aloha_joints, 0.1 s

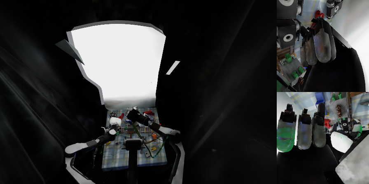R joints 4 -99 90 -28 -64 -44, 481 -22 160, -45 14 -88, -88 -21 42, 90, tips 48 137 67, 57 20 76, 27 85 -6, 44 78 -15, 57 75 -29. L joints 27 -74 67 85 42 -26, 503 164 25, 0 -35 -94, 100 -1 1, 66, tips 35 -118 74, 40 -29 83, 19 -77 4, 34 -75 -9, 48 -74 -22. Camera -47 -45 1183, 64 0 -77, -3 -100 -3
[0.475, -1.288, 1.167, 1.492, 0.739, -0.461, 0.69, 0.035, -0.118, 0.074, 0.040, -0.029, 0.083, 0.019, -0.077, 0.004, 0.034, -0.075, -0.009, 0.048, -0.074, -0.022, 0.078, -1.730, 1.570, -0.484, -1.123, -0.774, 0.95, 0.048, 0.137, 0.067, 0.057, 0.020, 0.076, 0.027, 0.085, -0.006, 0.044, 0.078, -0.015, 0.057, 0.075, -0.029]

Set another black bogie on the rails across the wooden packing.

[0.475, -1.288, 1.167, 1.492, 0.739, -0.461, 0.76, 0.035, -0.118, 0.074, 0.040, -0.029, 0.083, 0.019, -0.077, 0.004, 0.034, -0.075, -0.009, 0.048, -0.074, -0.022, 0.077, -1.716, 1.548, -0.491, -1.122, -0.766, 1.00, 0.048, 0.136, 0.067, 0.057, 0.020, 0.076, 0.027, 0.085, -0.006, 0.044, 0.078, -0.015, 0.057, 0.075, -0.029]
